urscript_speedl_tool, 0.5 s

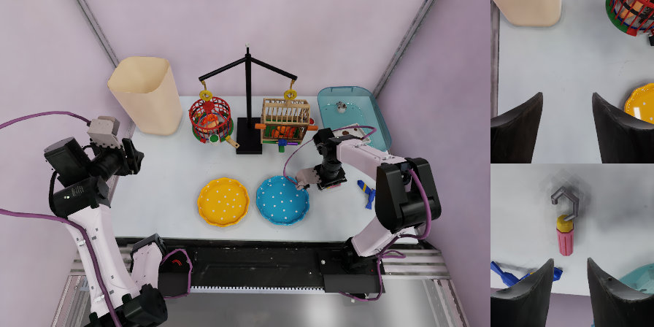R 307 802 402, 11 99 3, -28 0 96, 32. L -342 564 375, 12 42 90, 99 0 -13, 48. Camera 849, -2 86 51, 100 3 0

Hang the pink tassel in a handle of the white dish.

speedl(in_tool([0.005, -0.003, 0.030, 0.00, 0.00, 0.00]), a=5) # right
rq_move(158) # right
speedl(in_tool([0.000, 0.000, 0.000, 0.00, 0.00, 0.00]), a=5) # left
rq_move(109) # left
